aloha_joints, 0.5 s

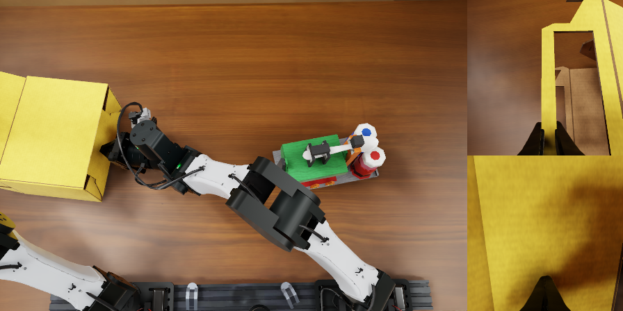R joints 55 141 92 26 -18 79, 325 313 63, 25 89 -38, -6 -38 -92, 0. L joints 55 121 101 -44 36 53, 376 595 148, 69 -7 -72, -13 -99 -3, 9. Camera 28 21 917, 31 0 -95, -1 -100 0
[0.957, 2.114, 1.766, -0.763, 0.626, 0.926, 0.10, 0.960, 2.468, 1.608, 0.459, -0.306, 1.375, 0.00]

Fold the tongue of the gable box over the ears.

[0.944, 2.124, 1.786, -0.798, 0.636, 0.938, 0.00, 0.964, 2.511, 1.676, 0.446, -0.277, 1.387, 0.00]
